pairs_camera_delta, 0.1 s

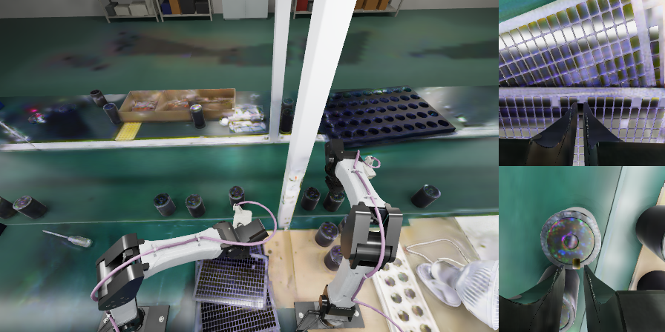R 339 100 844, 52 40 75, 23 79 -57, 17. L -31 309 782, 8 27 96, 99 6 -10, 5. Camera 852, -1 -62 -78

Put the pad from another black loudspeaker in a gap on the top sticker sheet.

R: position x=+0 y=+1 z=+2 rotation rx=-0.3 ry=-0.1 rz=+0.2 grip=-1 | L: position x=+2 y=+2 z=+1 rotation rx=-0.2 ry=-0.1 rz=+0.1 grip=-4
